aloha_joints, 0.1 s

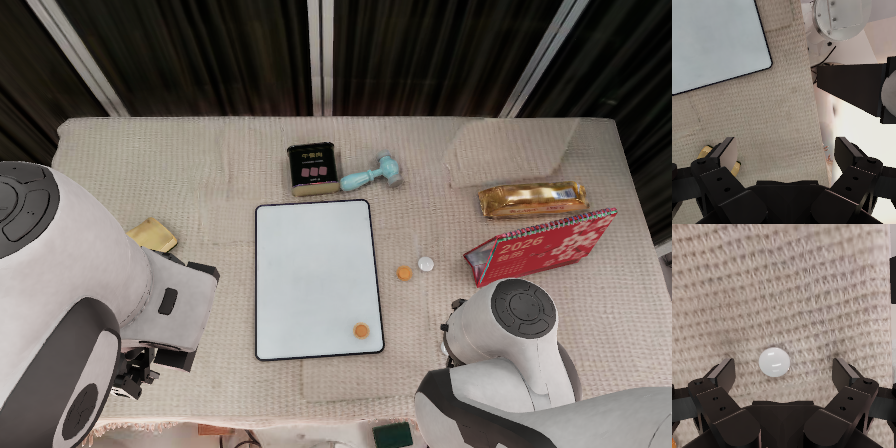R joints 2 14 10 -152 -10 165 67, 407 -151 22, 0 -1 -100, -100 2 0, 85. L joints 0 -39 -1 -155 0 113 46, 326 245 290, -3 2 -100, -100 4 3, 85. Camera 260 47 847, 39 4 -92, 15 -99 3
[0.002, -0.688, -0.020, -2.698, 0.006, 1.977, 0.805, 1.00, 0.034, 0.241, 0.173, -2.647, -0.177, 2.877, 1.175, 1.00]

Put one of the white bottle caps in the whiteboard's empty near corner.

[0.002, -0.688, -0.020, -2.698, 0.006, 1.977, 0.805, 1.00, 0.024, 0.263, 0.175, -2.621, -0.174, 2.870, 1.151, 1.00]
